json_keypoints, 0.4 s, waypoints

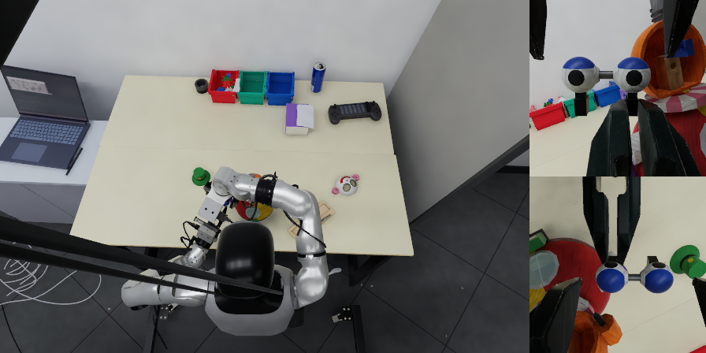R 256 107 217, 10 22 -97, 41 88 24, 70. L 249 104 171, 84 -47 28, -41 -88 -24, 7. Camera -110 -47 1058, 47 3 -88, 2 -100 -2
{"right": {"points": [244.1, 80.8, 333.5, 238.1, 67.3, 206.2, 274.7, 146.7, 227.9]}, "left": {"points": [148.6, 160.4, 137.2, 243.6, 92.3, 167.6, 254.6, 116.1, 174.2]}}

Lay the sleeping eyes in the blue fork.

{"right": {"points": [246.5, 83.4, 318.5, 242.1, 68.7, 191.2, 279.3, 148.0, 212.8]}, "left": {"points": [148.8, 160.4, 137.4, 245.1, 95.4, 168.7, 253.3, 112.9, 173.6]}}
